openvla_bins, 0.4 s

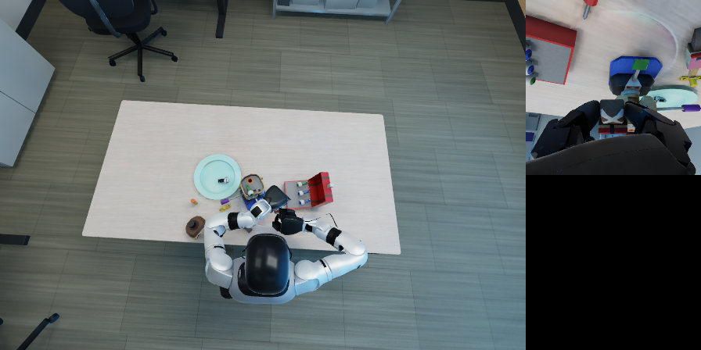R 74 171 987, -34 -38 86, -89 44 -16, 23, tips -9 67 130, -9 96 128, -47 41 57. L 61 132 966, 4 39 92, 87 -47 16, 43, tips 5 58 124, 5 109 130, 45 46 56. Camera 1132, 1 -32 -95

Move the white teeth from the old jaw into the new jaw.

128 128 128 128 128 128 0 128 128 128 128 128 128 128 128 128 128 128 128 128 128 128 121 128 128 128 128 128 128 128 128 128
